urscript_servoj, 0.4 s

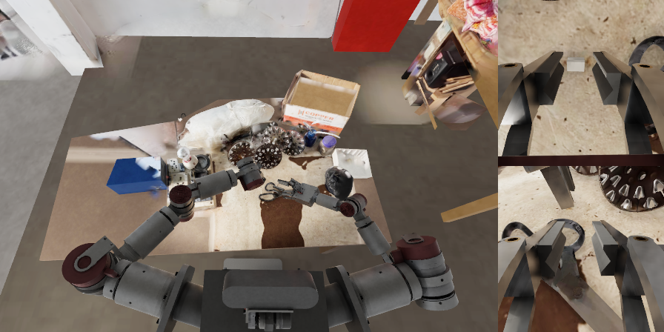R joints 109 -69 -104 -88 58 49 -35, 425 -109 47, 48 69 -54, 82 -57 0, 26. L joints 12 111 -1 -26 -74 65 -32, 470 -9 25, 22 -16 -96, -58 -82 1, 28. Camera -2 38 1191, 42 0 -91, 0 -100 1
servoj([1.9026, -1.1993, -1.8209, -1.5312, 1.0190, 0.8481, -0.6167]) # right
rq_move(175) # right
servoj([0.2092, 1.9442, -0.0183, -0.4623, -1.2918, 1.1295, -0.5513]) # left
rq_move(167) # left

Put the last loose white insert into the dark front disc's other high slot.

rq_move(172) # right
servoj([0.1995, 1.9829, 0.0323, -0.3714, -1.3605, 1.1102, -0.4992]) # left
